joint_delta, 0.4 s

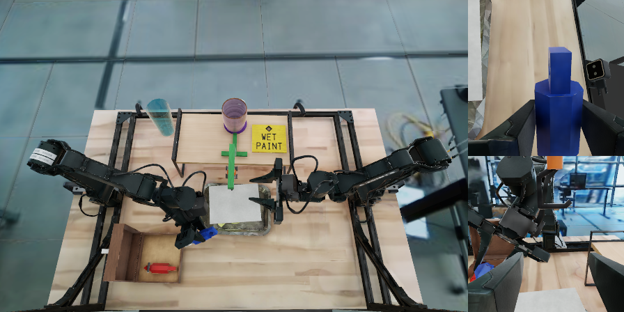R joints 14 76 31 43 16 0, -42 -55 248, 6 100 -1, 100 -6 0, 50. L joints -16 84 50 -13 18 -31, -152 99 145, -46 -58 -68, -84 4 54, 32. Camera -300 -7 1038, 42 1 -91, 0 -100 -1

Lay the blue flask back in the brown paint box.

R500500500500500500501 L348498528292433425468
